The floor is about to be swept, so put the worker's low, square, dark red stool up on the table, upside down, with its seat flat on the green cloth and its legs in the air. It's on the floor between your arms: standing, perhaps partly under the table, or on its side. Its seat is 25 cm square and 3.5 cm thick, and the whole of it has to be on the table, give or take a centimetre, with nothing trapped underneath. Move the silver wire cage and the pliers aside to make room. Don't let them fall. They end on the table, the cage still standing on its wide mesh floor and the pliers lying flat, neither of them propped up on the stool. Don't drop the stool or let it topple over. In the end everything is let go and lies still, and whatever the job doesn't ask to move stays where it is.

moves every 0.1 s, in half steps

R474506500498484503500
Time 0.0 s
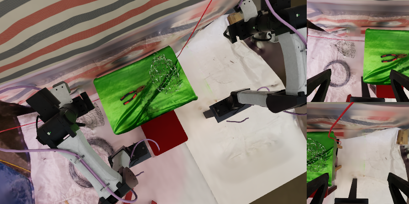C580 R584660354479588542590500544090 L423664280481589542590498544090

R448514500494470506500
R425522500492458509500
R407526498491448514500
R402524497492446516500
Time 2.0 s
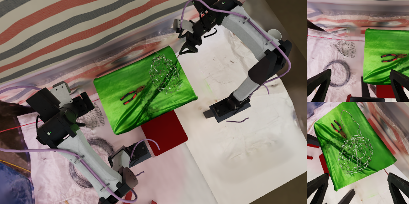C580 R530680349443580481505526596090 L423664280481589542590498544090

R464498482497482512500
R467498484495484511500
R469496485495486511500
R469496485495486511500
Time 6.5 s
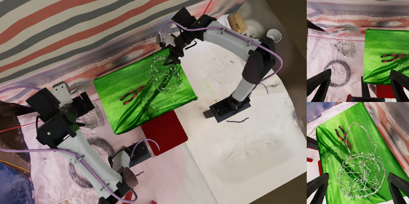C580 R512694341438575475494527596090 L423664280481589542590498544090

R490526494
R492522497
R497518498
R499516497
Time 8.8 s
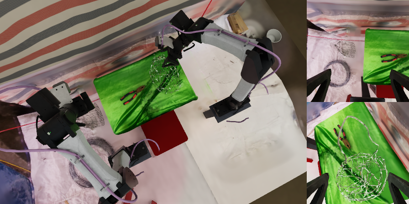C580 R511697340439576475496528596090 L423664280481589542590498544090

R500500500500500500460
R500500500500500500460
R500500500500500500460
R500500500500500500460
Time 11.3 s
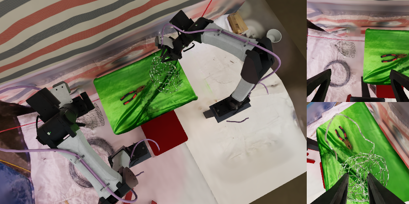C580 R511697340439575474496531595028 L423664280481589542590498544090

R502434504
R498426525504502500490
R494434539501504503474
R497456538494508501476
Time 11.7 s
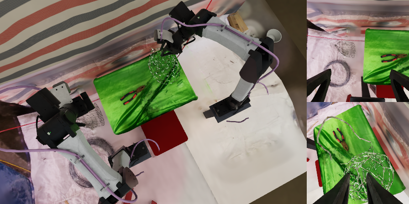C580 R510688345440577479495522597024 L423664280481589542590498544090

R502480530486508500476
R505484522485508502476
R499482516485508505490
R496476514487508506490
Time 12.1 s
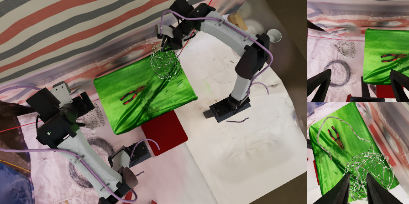C580 R511690350442579480498523597024 L423664280481589542590498544090

R493474512487508509490
R493474512489506510490
R493476512487508509490
R493474512487508509490
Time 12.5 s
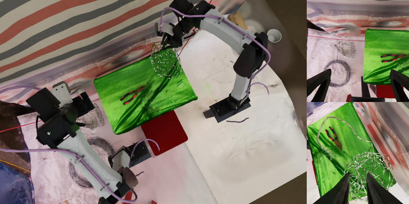C580 R511690353442579481499523597024 L423664280481589542590498544090

R491474506487506509490
R493472500487506509490
R493472496489506510490
R493472496489506510490
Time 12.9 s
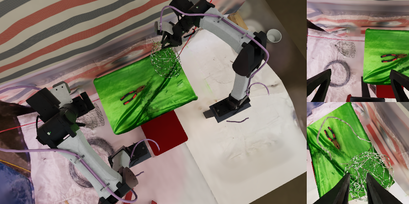C580 R511690354442579481500523597024 L423664280481589542590498544090

R492472495489506510490
R492472495489506510490
R493472496489506510490
R492472495487506509490
R492472495488506511490
R492472495488506511490
R492472495488506511490
R492472495488506511490
R492472495488506511490
R492474495489504510490
R491474492489502510490
R491476492493500507490
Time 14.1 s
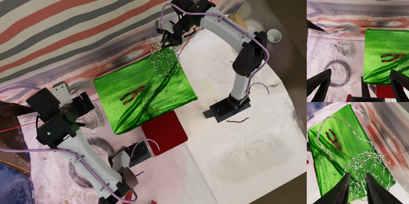C580 R511689354441578480501525597024 L423664280481589542590498544090

R493480493494500506490
R495486492494500506490
R496488491492500505490
R496490491492500505490
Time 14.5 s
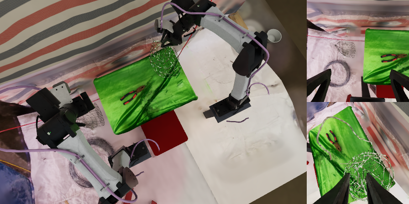C580 R511688355440577480501525597024 L423664280481589542590498544090

R496490491493500503490
R496490491493500503490
R498490492493500503490
R498490492493502503490
R498490492493502503490
R498490492493500503490
R496496491489500502490
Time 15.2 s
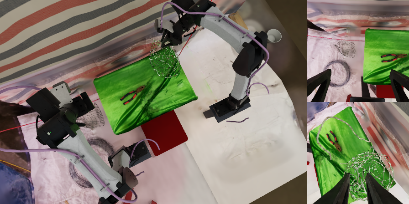C580 R511688354440577480501526597024 L423664280481589542590498544090

R498502489486500500490
R498510489481500500490
R498518489478500498490
R496526488478500498490
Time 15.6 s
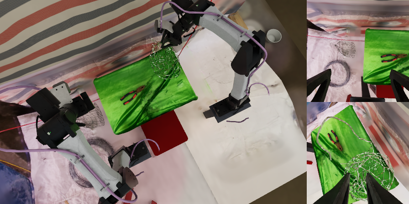C580 R511690354441577476502530595024 L423664280481589542590498544090

R497526486479500496490
R497520486482500498490
R497516486484500499490
R499516487486500500490
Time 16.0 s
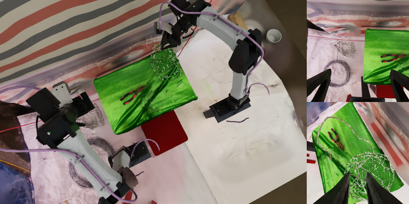C580 R511693354442577473502534594024 L423664280481589542590498544090

R499518487486500500490
R499524487486500500490
R499528487486500500490
R499524487488500500490
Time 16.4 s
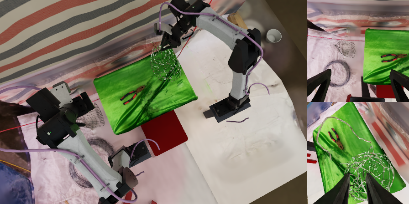C580 R511695354442576472502536593024 L423664280481589542590498544090

R498516489490500501490
R498512489490500501490
R499512490490500501490
R499512490490500501490
R498512489491500499490
R498512489491500499490
R498512489491500499490
R499512490491500499490
R498512489491500499490
R499512490491500499490
R499512490491500499490
R499512490491500499490
R499512490491500499490
R498512492491500499490
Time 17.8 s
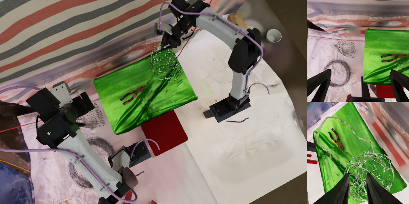C580 R511696354441576471502537593024 L423664280481589542590498544090

R500512493491500499490
R499510490493500500490
R498510489494500498490
R498510489
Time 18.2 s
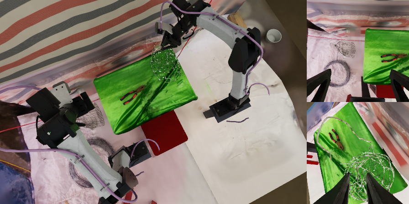C580 R511696355441575471503538592024 L423664280481589542590498544090

R496508488
R496508488
R496508488
R496508488
R496508488
R498508489
R496508488497498498540
R498508489497498498540
R498508489497498498540
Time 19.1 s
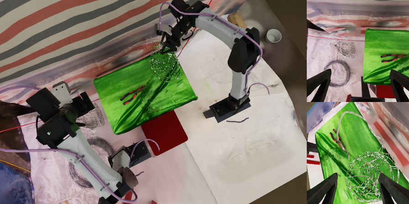C580 R510697353441575469503540592065 L423664280481589542590498544090

R501502498500498500527
R506500502501500498522
R505498503501500498509
R505498503
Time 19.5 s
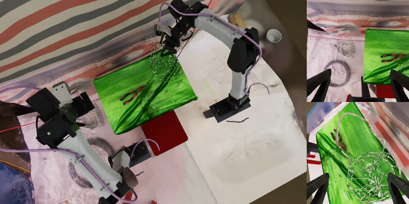C580 R510697353441574468503541591089 L423664280481589542590498544090

R505498503
R505496503
R507496504
R505496503
R507496504
R507496504
R507496504
R507496504
R507496504
R505496503
R504496505
R504496505
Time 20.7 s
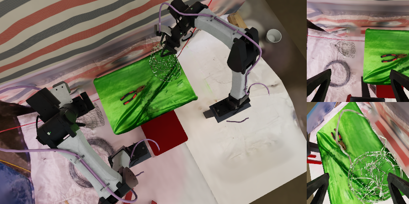C580 R510698352442574467503542591089 L423664280481589542590498544090

R503496507
R503496507
R503496507
R503496507
R503496507
R503496507
R503496507
R501496506
R502496504
R501496506
R501496506
R501496506
R501496506
R501496506
R501496503
R505484515 L516518512494514501480
R510472525 L529536525487528501480
R519454538 L541554536483540501490
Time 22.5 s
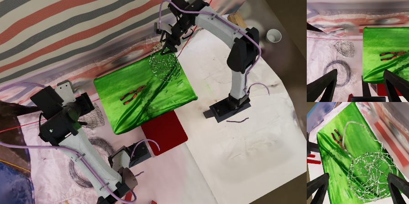C580 R511694355441574469502540592089 L427667282485590541593499537070

R530454543 L542562538479544503500
R545450531496502495500 L535560534481540504500
R556450516495502492500 L528554530485536505500
R563444505494502491500 L523548527487534506500
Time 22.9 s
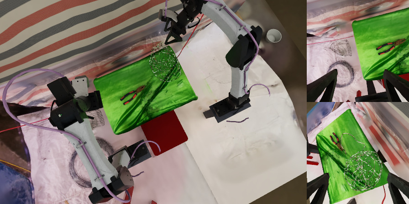C580 R516683363439575473504537593089 L434676286493594534598501517070

R547462497494500491500 L514534519492524505500
R551466487497510486500 L519538522491526504500
R559470478498520480500 L527546524488530504500
R558464475501524479500 L529548525486532503500
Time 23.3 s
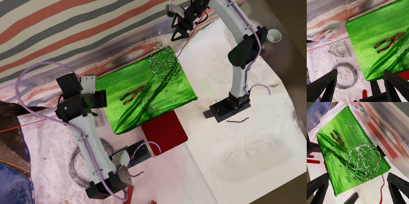C580 R523679363443578475510537592089 L438681290496595531600503503070

R570440476509532482500 L535556527483536504500
R576432477512540484500 L535558527485538505500
R565452484509536486500 L529548521488530504500
R568460493510540485500 L531552522488532504500
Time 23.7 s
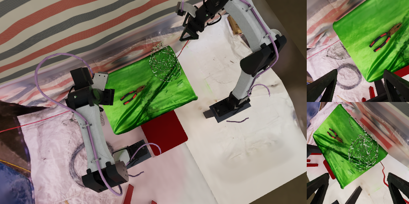C580 R533669358446583487526531591089 L444689294500597524599503486070

R572470498510544485500 L534552524487536506500
R561480501507536488500 L530546519488532504500
R569474503511540490500 L531548518486534503500
R574472507515542491500 L534548517485534505500
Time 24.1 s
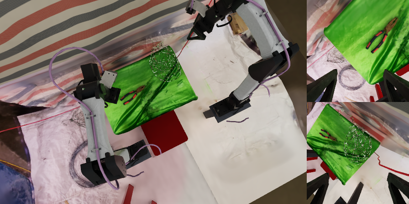C580 R543667357451587499543526586089 L449695297502598519595504470070

R568480505513536491500 L531544515486530503500
R573476508514538492500 L536548514485534505500
R579478510514540492500 L535548512485534505500
R573486508513538491500 L532544509488532504500
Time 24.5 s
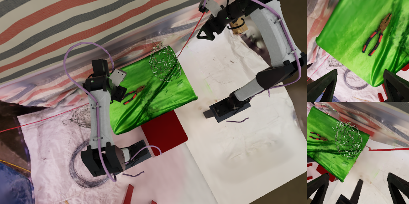C580 R555664357456589511559520578089 L455701300504599513589503454070

R578484507514538492500 L538550507485534505500
R581484506517540492500 L538552507485536505500
R575488505514536492500 L536548506485532505500
R578486504515538491500 L537550505483534504500
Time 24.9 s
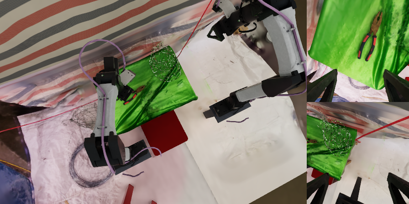C580 R567662356463590522572513568089 L461708303504600507580501440070

R573488504515536491500 L536548504485532505500
R570492502514536492500 L534544503486532503500
R550492503513528494500 L523532501491524504500
R540492504514524497500 L517530499491520504500
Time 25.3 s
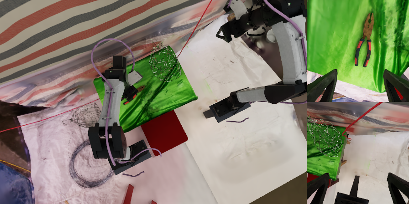C580 R576662355471591530581507558089 L466713304503600503571500429070

R533492504514522497500 L515530498491518504500
R534494503513522499500 L518534495489516502500
R530490505513520499500 L516534494489514502500
R526490504513518499500 L513528494492514502500
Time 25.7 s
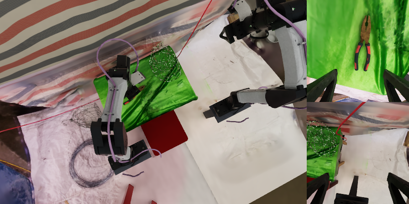C580 R580662354475590534585504552089 L468716305503600501566499425070

R523490505511516498500 L513528491492512502500
R523492505511516498500 L511528490492512502500
R523492505510516499500 L510530488489512502500
R521492504510516499500 L510530488489510502500
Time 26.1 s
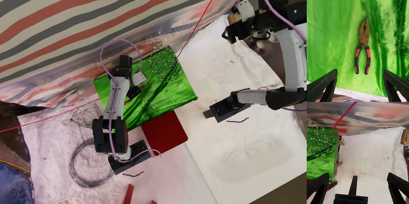C580 R583661354478590537588502548089 L470719306502600500562499422070

R516492505510512499500 L507524485489508502500
R510492506509510501500 L504518486492506502500
R507494507509508501500 L501514484492504502500
R507494507509508501500 L501514484492504502500
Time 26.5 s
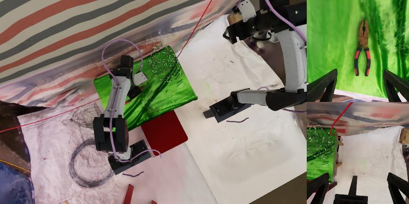C580 R583661354479590537588502547089 L471719306502600500561499421070

R507494507509508501500 L501514484490502501500
R506492506509508501500 L501514484490502501500
R505492508509508501500 L501514484490502501500
R505492508509508501500 L501514484490502501500
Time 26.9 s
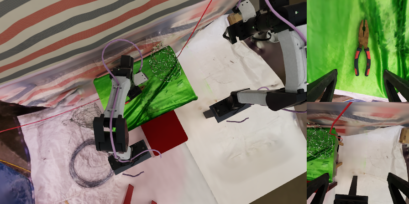C580 R584661354479590538589502546089 L471720306502600500561499421070

R505492508509506501500 L501514484490502501500
R505492508511506502500 L501512484492502502500
R505492508510506504500 L501506484493502500500
R505492508509506501500 L501502487
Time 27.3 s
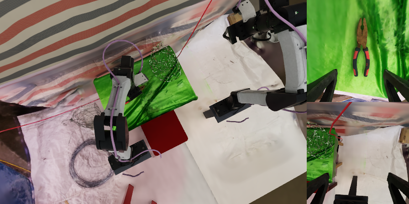C580 R584662354479590538589501546089 L471721305502600498560497420070

R505490508509506501500 L500502488
R505490508509506501500 L501502491
R505490508509506501500 L501502491
R503492507509506501500 L501502491
R503490507509506501500 L501502491
R505490508509506501500 L501502491
R505490508508506503500 L501502491
R505490508508506503500 L501502491
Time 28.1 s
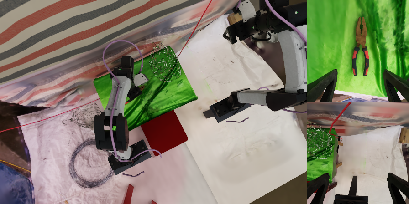C580 R584662354479590538589501546089 L471721305502600497560496420070

R503492507509506501500 L502500494
R503490507509506501500 L500500496
R505492508509506501500
R505490508509506501500
R505492508509506501500
R503492507509506501500 L502524501
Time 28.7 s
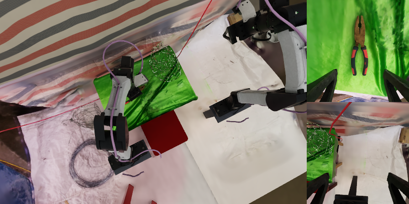C580 R584662354479590538589501546089 L471721304502600496560496420070

R505490508509506501500 L502550501
R505490508508506503500 L501546503
R505492508508506503500 L502548511
R503490507509506501500 L503540521509500501500
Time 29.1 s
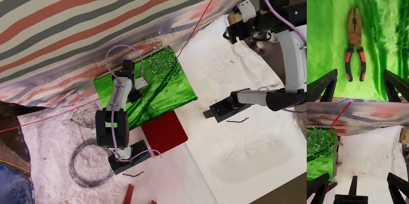C580 R584662354479590538589501546089 L470729302501600492560493420070

R503492507509506501500 L503542521509500501500
R503490507509506501500 L502532520509500501500
R505490508509506501500 L500526519509500501500
R505490508508506503500 L500520519509500501500
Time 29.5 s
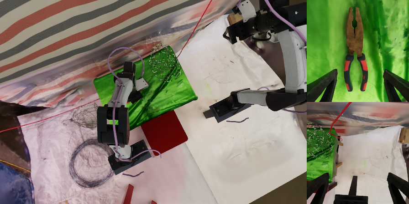C580 R584662354479590538589501546089 L471734302501600493560494420070

R505492508508506503500 L499522516507500500500
R505492508509506501500 L499522513506500502500
R503492507509506501500 L499522513
R503490507509506501500 L499520516506500502500
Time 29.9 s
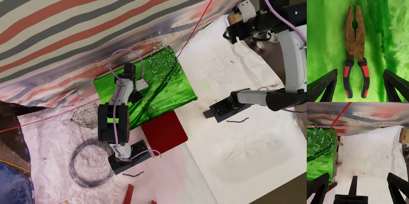C580 R584662354479590538589501546089 L471738302501600493560494420070

R505492508509506501500 L500520514
R505490508509506501500 L499516513
R505490508509506501500 L500510512
R505492508508506503500 L499504513
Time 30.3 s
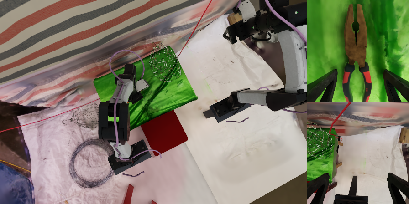C580 R584662354479590538589501546089 L471740303501600494560494420070

R505490508508506503500 L500502512
R503490507509506501500 L498502511
R503490507509506501500 L499502509
R503492507509506501500 L499502509
R505490508509506501500 L499502509
R505492508509506501500 L499502509
R505490508508506503500 L499502509
R505490508508506503500 L499502509
R505490508509506501500 L500502507
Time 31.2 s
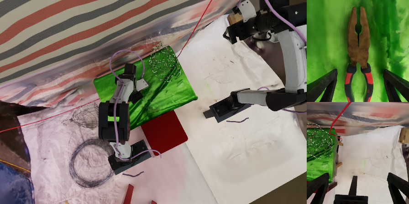C580 R584662354479590538589501546089 L471740304501600495559496420070

R503492507509506501500 L500502504
R503490507509506501500
R505490508509506501500
R505490508509506501500
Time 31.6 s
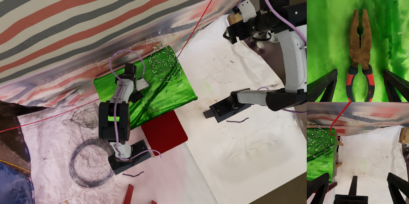C580 R584662354479590538589501546089 L471740304501600496559496420070

R505490508509506501500
R503490507509506501500
R503490507509506501500
R505490508508506503500
R505490508508506503500
R505490508509506501500
R503490507509506501500
R503490507509506501500
R505490508509506501500
R505492508508506503500
R505490508508506503500 L500498500500500500460
R503490507509506501500 L500500500500500500460
R503490507509506501500 L500500500500500500460
